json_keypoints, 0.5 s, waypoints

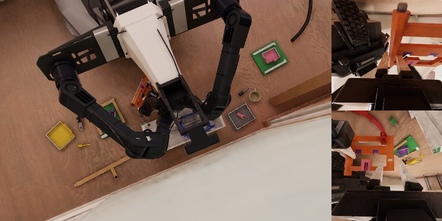R 83 -119 191, -34 -37 -86, 68 -73 5, 40. L -21 -36 141, -73 -68 -1, 68 -73 3, 18. Camera 328 -115 1494, -13 6 -99, 42 91 0
{"right": {"points": [124.2, -74.8, 295.1, 63.1, -97.1, 189.9, 103.7, -141.1, 192.7]}, "left": {"points": [67.2, 45.3, 142.1, -8.1, -50.0, 141.9, -33.8, -22.2, 140.8]}}

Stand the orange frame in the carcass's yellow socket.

{"right": {"points": [109.0, -90.1, 255.4, 48.0, -107.5, 149.1, 88.8, -152.8, 150.6]}, "left": {"points": [67.1, 45.4, 142.2, -13.1, -44.6, 141.7, -28.9, -27.5, 141.1]}}
